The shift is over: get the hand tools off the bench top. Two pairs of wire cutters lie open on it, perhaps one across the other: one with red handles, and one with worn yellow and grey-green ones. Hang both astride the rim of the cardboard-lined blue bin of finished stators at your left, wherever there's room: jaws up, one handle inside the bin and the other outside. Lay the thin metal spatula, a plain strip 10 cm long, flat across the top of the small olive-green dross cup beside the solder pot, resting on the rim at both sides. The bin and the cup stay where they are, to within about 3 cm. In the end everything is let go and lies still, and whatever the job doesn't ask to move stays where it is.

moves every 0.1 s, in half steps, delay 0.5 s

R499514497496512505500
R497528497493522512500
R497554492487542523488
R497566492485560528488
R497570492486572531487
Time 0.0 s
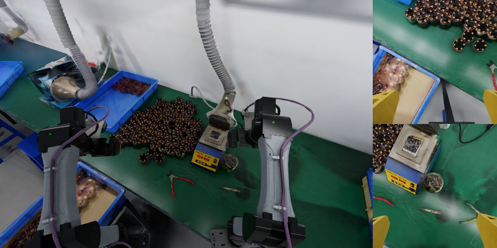C548 R553641354498590544600501501093 L417640346498590543600502502093

R495568492487580529492
R495566490487584527489
R496564488486586525493
R498564484488588521490
R496566481487590518493
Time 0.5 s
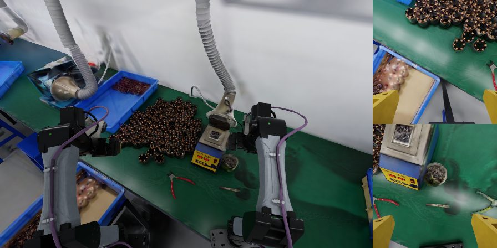C548 R552651352496594534598511481080 L417640346498590543600502502093

R496568477485590516491
R497566475484592513494
R498566471486592509492
R499566470484594507495
R498566465483592504493
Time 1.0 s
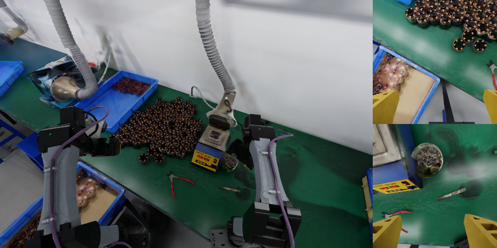C548 R551668349493598521574519436064 L417640346498590543600502502093

R498564465483592500495
R500558468484582498495
R501552470484574496500
R503540475487558495500
R503534480487546495500
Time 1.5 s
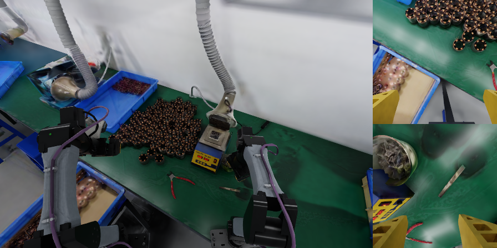C548 R549682343493599510535512407052 L417640346498590543600502502093

R504520484491530495500
R505512487491518495500
R505506487493510495500
R506506485493506495500
R506506485491504495500
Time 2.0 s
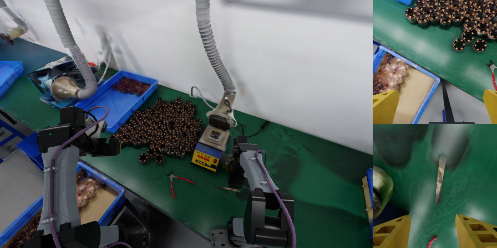C548 R548694338494600504486503401046 L417640346498590543600502502093

R505506482491502495500
R504504484493502497500
R502504484493500497500
R501502487494500500500
R501502487
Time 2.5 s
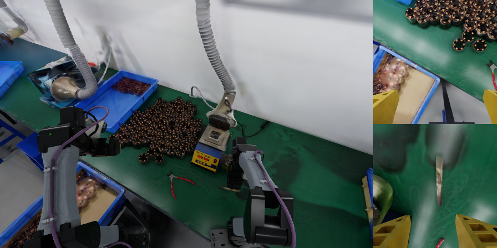C548 R548696338495600504477502403046 L417640346498590543600502502093

R500500489
R499500491
R500500494
hold
hold
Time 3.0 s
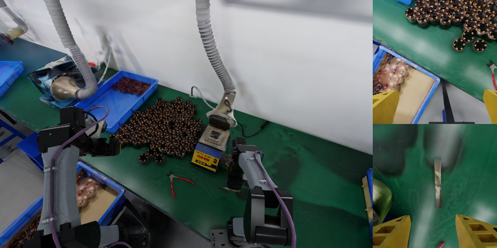C548 R549696337497600502476502403046 L417640346498590543600502502093

hold
hold
hold
R496524500500498500494
R494550500500496500494
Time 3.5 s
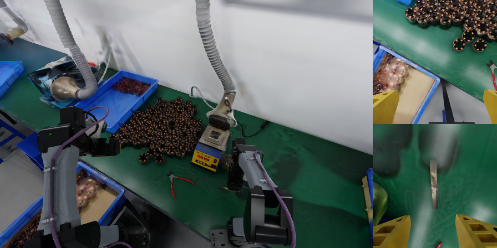C548 R549696336497600500476499403046 L417640346498590543600502502093

R493574502503494499491
R494582515509494499494
R497568529515494499494
R500554539518496498500
R501538543520496499500
R500532539518498498500
R500520532515498499500
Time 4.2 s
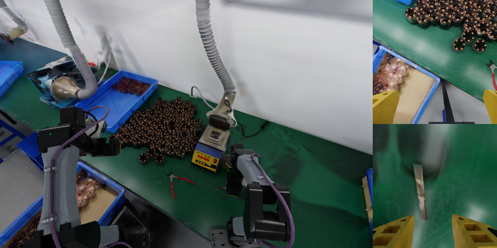C548 R548705331496600493477492403036 L417640346498590543600502502093

R500512528513498499500
R498510527513498499500
R499510525513498499500
R499510525513498499500
R499510525513498501500
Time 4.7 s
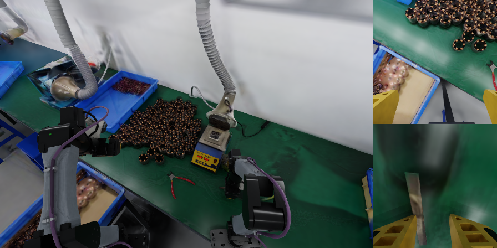C548 R548714332496600494478493403032 L417640346498590543600502502093

R499510525513498501500
R499510525513498501500
R499510525513498501500
R499510525513498499500
R499510525513498501500
R499510525513498501500
R499510525513498501500
R499510525513498499468
R499510525513498501468
R497510514506498500488
R497508507
R497508507
R497508507
R497480507
R497450507
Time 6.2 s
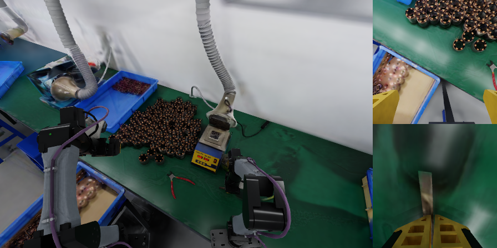C548 R548714334497600498478498402000 L417640346498590543600502502093

R500414523504484501500
R502380539506468500500
R504388557506446500500
R506414556500428500500
R508442552494416500500
R509458555492408499500
R511452560496404500500
R512444564497402501500
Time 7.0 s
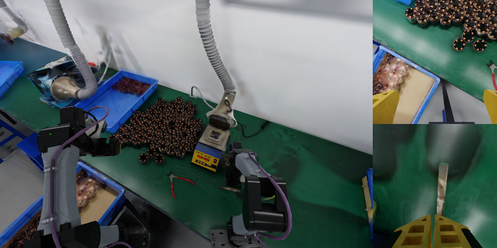C548 R548707338497600500484499401000 L417640346498590543600502502093

R514442565497404501500
R515446561497404501500
R516454549497414501500
R514460542497424501500
R512466530497440501500
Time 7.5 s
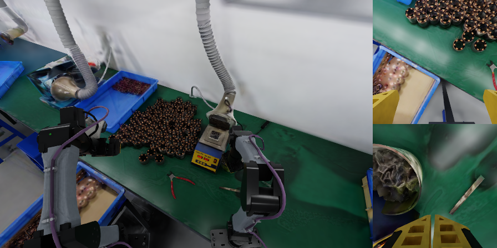C548 R549695354497600499537500407000 L417640346498590543600502502093

R510470523497454501500
R509476510497472501500
R507480503499484502500
R507482498500494500500
R508482501
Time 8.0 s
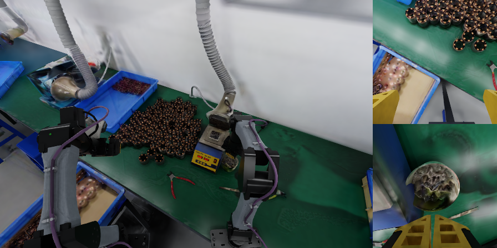C548 R550689366498600498577501436000 L417640346498590543600502502093

R507482503
R507482503
R507484503
R504490501
R502494501
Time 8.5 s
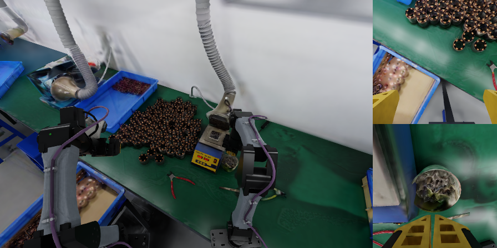C548 R551687369498600496588500453000 L417640346498590543600502502093

hold
hold
hold
hold
hold
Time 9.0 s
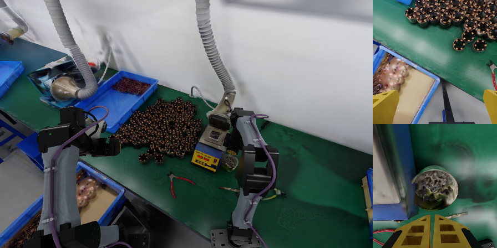C548 R552686369498600496588500453000 L417640346498590543600502502093

R499498487502512501514
R496496473502526501507
R493496446502550501510
R489490427502570501500
R488486420507584498514
R485488421509590499509
R484510423507594498511
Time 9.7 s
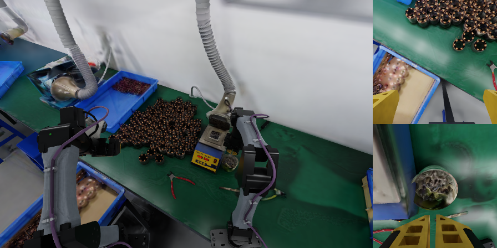C548 R552685368498600496587500451006 L417640346498590543600502502093

R485526432507596498507
R486546441507596498510
R488554448509596499506
R487568454511596498508
R487578461514594497505
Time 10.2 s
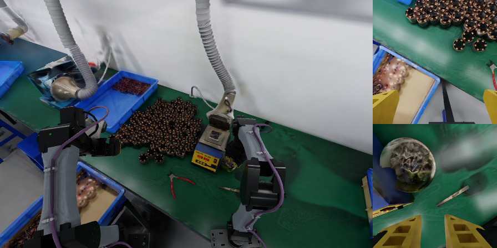C548 R550684353497600494561497421023 L417640346498590543600502502093

R489590479514576497500
R491598496514558497500
R494582515516538498500
R496568522515524499500
R495544524513514501500
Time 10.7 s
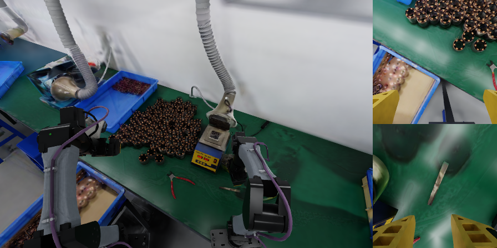C548 R549694337497600493509493401036 L417640346498590543600502502093

R495528518511508500500
R494516510506506500500
R493514502
R493514497
R493514497
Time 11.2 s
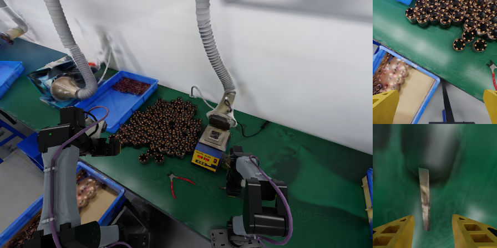C548 R549708333497600496481495402038 L417640346498590543600502502093

R494512498
R496508499
R498504499
hold
hold
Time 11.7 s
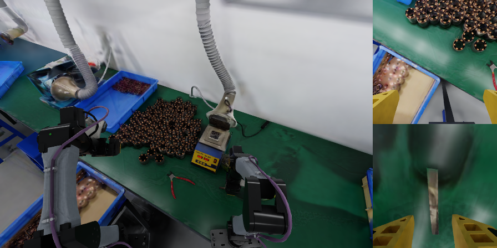C548 R549711336497600500478499402038 L417640346498590543600502502093

hold
hold
R498506499500498500500
R497512501500496500500
R497516503
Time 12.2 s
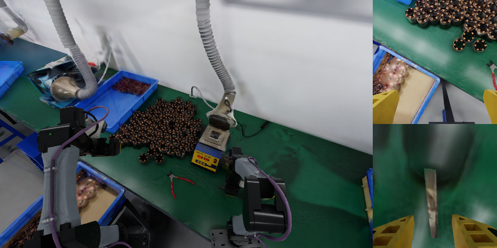C548 R548712335497600500477499403038 L417640346498590543600502502093

R498518506
R498514506502496501496
R498512506
R500508504
R499508502
R499508502
R499508502
R499508502
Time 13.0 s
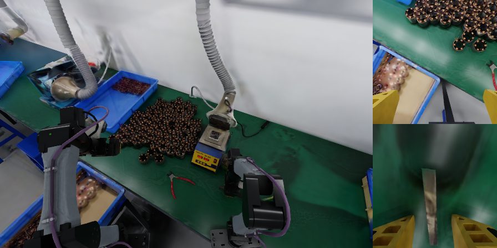C548 R548715335497600499478499402037 L417640346498590543600502502093

R499508502
R500508500
R500508500
R500508500
R500508500
R498508499
R498508499
R500508500
R500508500500498500465
R498508499500498500465
R498502493497498501487
R499502491496498500490
R499502491496498500490
R499502491496498500490
R499502491
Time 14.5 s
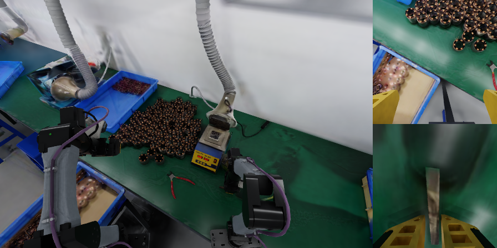C548 R548715336497600501478500402013 L417640346498590543600502502093

R499502491
R499502491
R499502491
R499502491
R499502491
R499502491
R499502491
R499502491
R499502491
R499502491
R499502491
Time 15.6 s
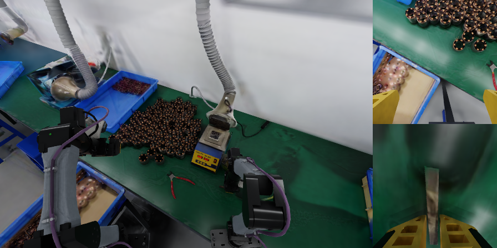C548 R548715337497600502479501402010 L417640346498590543600502502093

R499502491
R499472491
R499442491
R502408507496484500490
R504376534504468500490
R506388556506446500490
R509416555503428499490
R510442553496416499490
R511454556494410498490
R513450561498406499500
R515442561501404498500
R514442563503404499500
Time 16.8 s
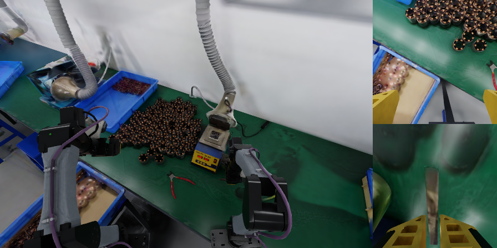C548 R548701343497600502495501400010 L417640346498590543600502502093

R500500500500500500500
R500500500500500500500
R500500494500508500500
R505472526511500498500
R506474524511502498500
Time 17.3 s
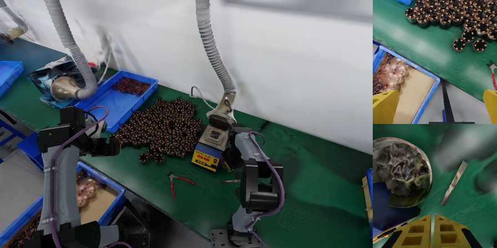C548 R548693356496600498549500413000 L417640346498590543600502502093

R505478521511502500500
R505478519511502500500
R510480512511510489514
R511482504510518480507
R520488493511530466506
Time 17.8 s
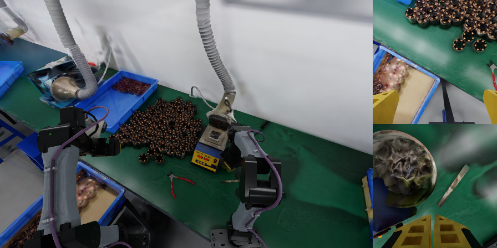C548 R548695355496600494554497416000 L417640346498590543600502502093

R524490481515538456500
R531494475519542451507
R536494478524546449505
R538496485530546449507
R537498486532544450505
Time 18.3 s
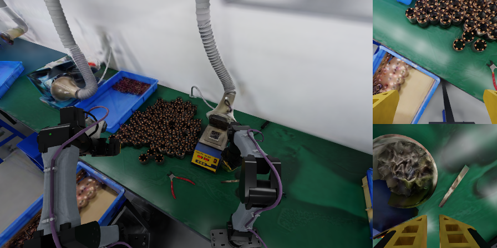C548 R548695355499600495551496414007 L417640346498590543600502502093

R536500490535540453507
R534502494539538455505
R530514499536536456506
R526524506535534458500
R518532513531528465500
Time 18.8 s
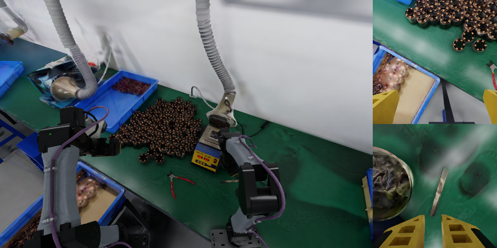C548 R550696349523597497532489406015 L417640346498590543600502502093

R516544515522522470500
R513542516517516479500
R513536516515512484500
R512520513513508488500
R512508509511506489500
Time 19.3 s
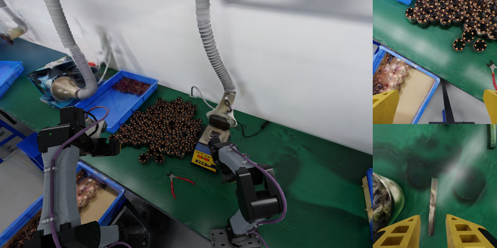C548 R552701346545589504514497401024 L417640346498590543600502502093

R513502505509504488500
R513500505508502490500
R513500505508502490500
R513500505508502490500
R511500504505502491500
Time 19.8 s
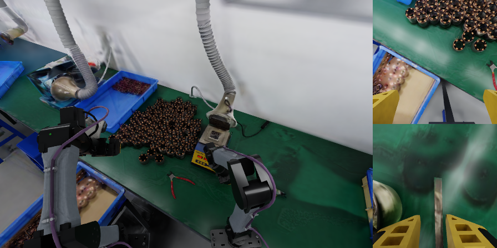C548 R553708348551586504507500400024 L417640346498590543600502502093

R507498503505502493500
R505498504
R503498503
R503498503
hold
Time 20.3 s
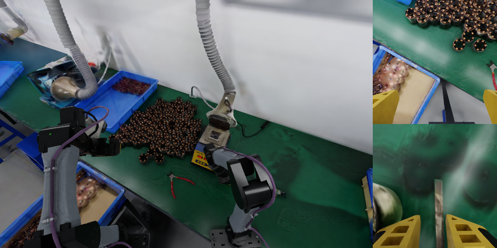C548 R553709348553585505506503400024 L417640346498590543600502502093

hold
hold
R501486496499498513500
R502472490499498525500
R499464487497498542500
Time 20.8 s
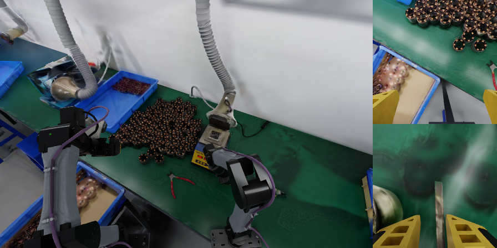C548 R554709348555584506506503400024 L417640346498590543600502502093

R492460482494498555500
R482470480488492564500
R471478480484488569500
R465482480486484570500
R460482482488482570500
R456484485492482572500
R454484491494484571500
R453488493497484569500
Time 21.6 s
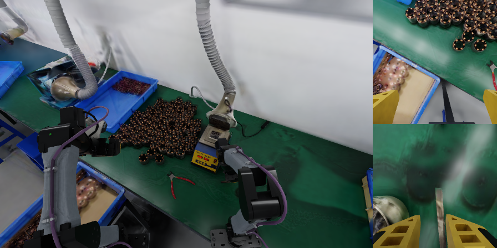C548 R557704348537593506500507400024 L417640346498590543600502502093

R451492494495484569500
R451500494496486567500
R452500497499488564500
R453500499503488559500
R455500504504490555500
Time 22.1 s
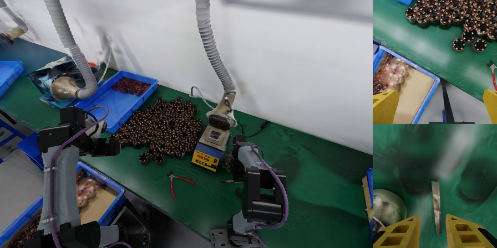C548 R557704347509600503501503400024 L417640346498590543600502502093

R458504509505492547500
R461508513506492541500
R466498515507494531500
R470490516510496525500
R475482514508498523500
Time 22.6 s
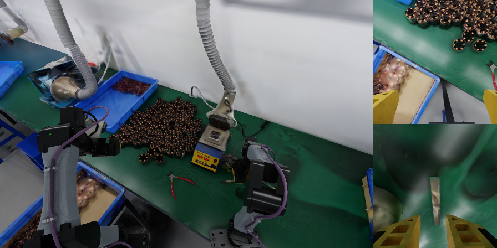C548 R555707347479598501503501400024 L417640346498590543600502502093

R476482512509498521500
R476482512507498520500
R476482512507498520500
R479482511506500517500
R481486505504500517500
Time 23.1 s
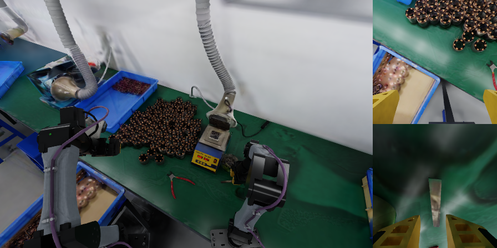C548 R553711347469595498505500400024 L417640346498590543600502502093

R483488504503500514500
R485490505503500510500
R488492504502500507500
R492494505
R494496504
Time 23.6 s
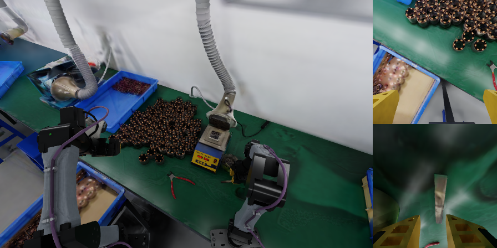C548 R552710348465594500506503400024 L417640346498590543600502502093

R496498505
R499500504
R500500504
R500500504
R500500504
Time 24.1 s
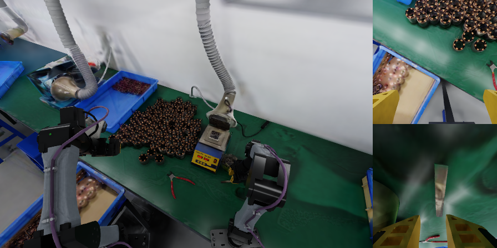C548 R551709348461592501505503400024 L417640346498590543600502502093

R500500504
R500500504
R500500504
R500500504
R500500504
R498506499500500500500
R497512492496498500500
R495516490
R495522485494498500500
R497524486494498498500
R499528487494498498500
R499526487494498498500
R499526485493498495500
R501522485493498495500
R502522484493498495500
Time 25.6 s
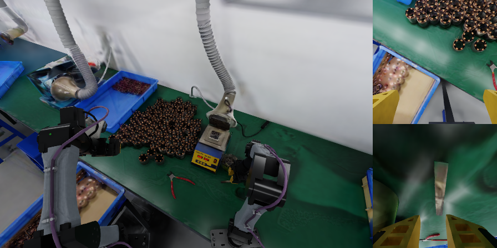C548 R550709348459591500505503400024 L417640346498590543600502502093

R502522484494498493500
R501522485494498493500
R503520486494498493500
R503518486496498494500
R503516486496498494500
R504510489496500494500
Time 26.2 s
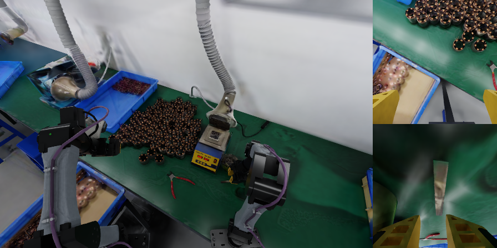C548 R549709347458591500505502400024 L417640346498590543600502502093

R506504490493500495500
R504500489494500498500
R504500489494500498500
R502498490
R501496492
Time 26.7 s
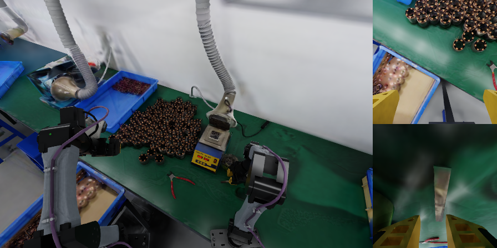C548 R549712347459591500506503400024 L417640346498590543600502502093

R499496491
R498496493
R498496493
R498496493
R498496495
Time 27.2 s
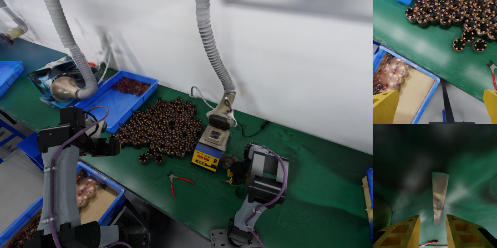C548 R550713347460592499507502400024 L417640346498590543600502502093

R499496497
hold
hold
hold
R501498503
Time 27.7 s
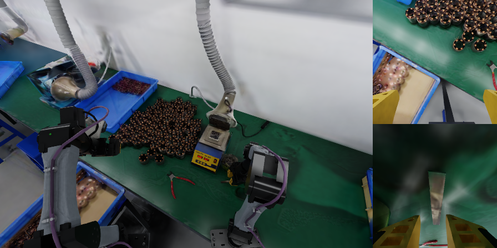C548 R550712346460592498507501400024 L417640346498590543600502502093

R501498503
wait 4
R501504503
R501510503502502501500
R501516503
R501520503
R501520503
R501520503
R501520503
R501520503
R500518500
R500518500
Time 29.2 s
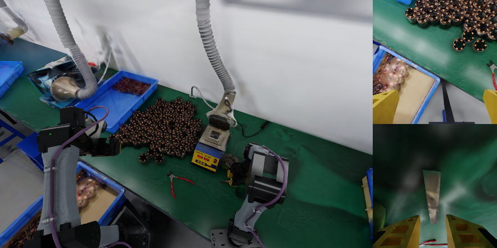C548 R549712346460592497507500400024 L417640346498590543600502502093

R500516500
R501510503
R501506503
R501506503
R501506503
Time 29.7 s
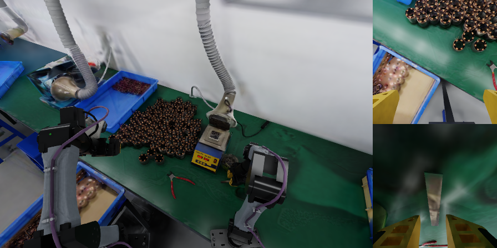C548 R549713346460592498507500400024 L417640346498590543600502502093

R501506503
R501506503
R501506503
R501506503
R501506503
R501506503
R501506503
R501506503500500500494
R501506503500500500494
R501506503500500500489
R501506503501500498490
R501506503501500498492
R501506503501500498494
R501506503501500498495
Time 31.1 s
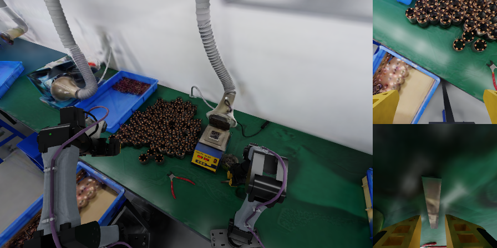C548 R549714346460591498507500400022 L417640346498590543600502502093

R501506503501500498495
R501506503501500498504
R502506501
R502506501
R502506501
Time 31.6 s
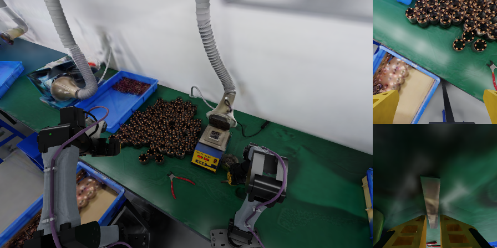C548 R549714346459591498506500400010 L417640346498590543600502502093

R502506501
R500506500
R500506500
R502506501
R502506501
R500506500
R500506500
R500506500
R500506500
R501496498
R501488498
R503484499
R503478499
R503478499
R503478499
R503478499
R503480499
R503480499
R503480499
R500482500
R498488499
R499494497
R499500497
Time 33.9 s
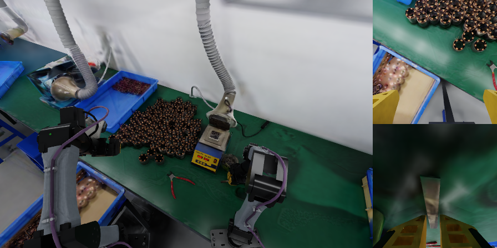C548 R549714346459591498506500400010 L417640346498590543600502502093

R497500501
hold
hold
R500486494
R501472485500498500500
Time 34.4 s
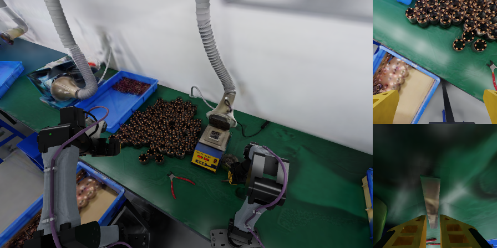C548 R549712345460592498506500400010 L417640346498590543600502502093

R502454479500494500500
R503442475500492500500
R501434481498488499500
R499428485496484499500
R497434501496474499500
R495442513494464498500
R496464528494456498500
